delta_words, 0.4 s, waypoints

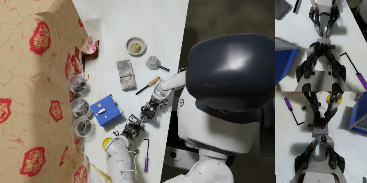R 33 1180 155, -51 50 -70, -81 0 58, 19. L -6 1148 114, 41 71 57, 81 0 -59, 13. Camera 1206, 0 96 27, 100 0 0

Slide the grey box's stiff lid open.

R right 0 close 19 L right 16 near 12 tipaway 0 close 1
